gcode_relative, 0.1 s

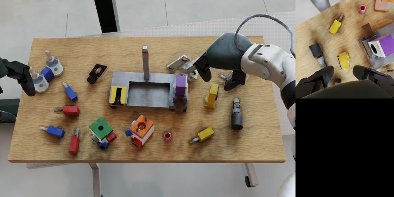R 368 -125 172, -22 12 -97, 49 87 0, 33, tips -27 57 124, -25 96 121, -53 37 50. L 279 261 248, -34 -59 -73, 92 -37 -13, 51, tips 22 50 121, 24 109 118, 49 35 46. Camera 1 3 803, 46 3 -89, 1 -100 -3

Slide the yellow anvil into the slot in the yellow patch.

T1 G91 G1 X0.2 Y0.9 Z0.2 A0.0 B0.0 C0.0 S40.0
T2 G91 G1 X0.0 Y0.0 Z0.0 A0.0 B0.0 C0.0 S56.0
